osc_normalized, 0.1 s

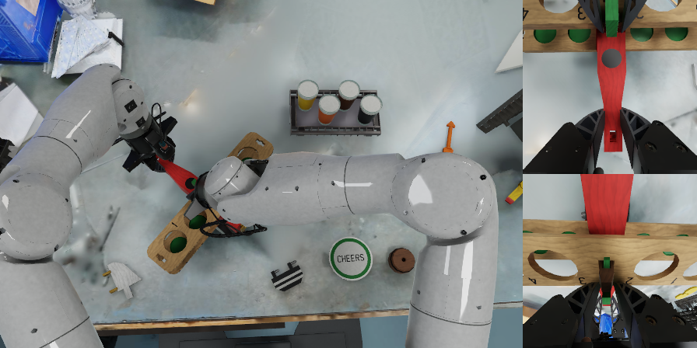R 419 127 147, 32 37 -87, -76 66 0, 22. L 489 208 105, -17 -19 -97, -76 65 1, 24. Camera 120 6 1026, 34 -2 -94, -5 -100 0

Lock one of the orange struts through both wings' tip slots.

[-0.012, -0.015, 0.026, 0.000, 0.000, 0.000, 0.49, -0.008, 0.010, -0.006, 0.000, 0.007, -0.003, 1.00]
